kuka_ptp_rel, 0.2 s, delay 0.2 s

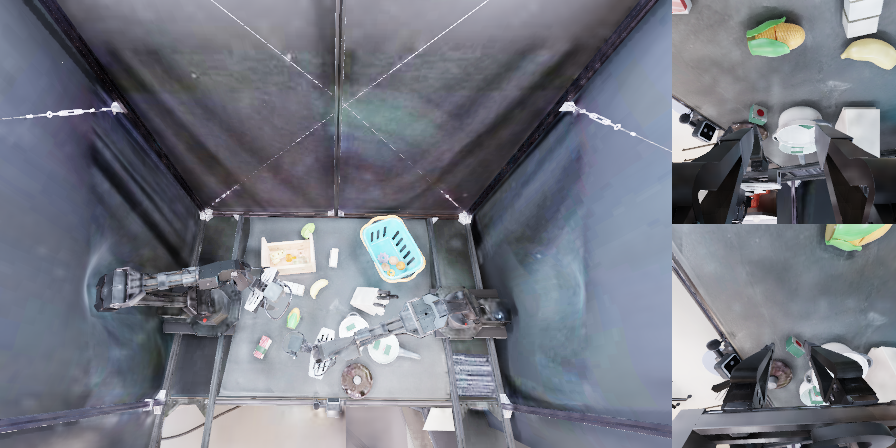R joints 18 37 -27 -4 74 35, -163 42 80, 3 8 -100, 96 -27 1, 42. L joints 16 -33 45 152 -54 -127, -2 193 197, -24 -52 -82, 91 -42 0, 45. Camera -231 10 1258, 44 -1 -90, 1 -100 1

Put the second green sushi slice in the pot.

R: PTP_REL {A1 -0.10, A2 -2.12, A3 4.48, A4 1.33, A5 -2.68, A6 -13.94}
R: GRIP(41.8)
L: GRIP(44.0)
